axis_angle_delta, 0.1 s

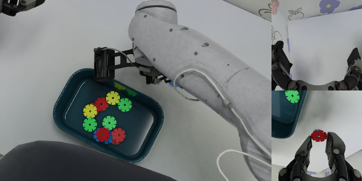R 415 42 103, -2 1 -100, 92 38 -2, 30. L 460 349 243, 79 -20 -58, -26 -96 -3, 121. Camera 193 -10 1037, 17 7 -98, 37 -93 0

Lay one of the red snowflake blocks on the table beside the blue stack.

right position: 2.1 -0.1 -4.1; rotation: -0.16 -0.10 -0.98 6.5; gripper: 2.4
